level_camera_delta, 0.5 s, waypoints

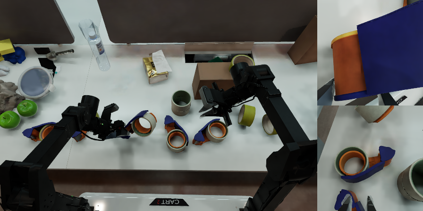R 144 663 332, -70 71 -12, -15 2 99, 16. L -162 765 290, 60 80 4, 80 -60 -5, 40. Camera 852, -2 88 48, 100 3 0

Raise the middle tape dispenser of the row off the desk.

R500500500500500500499 L550451456420475475460
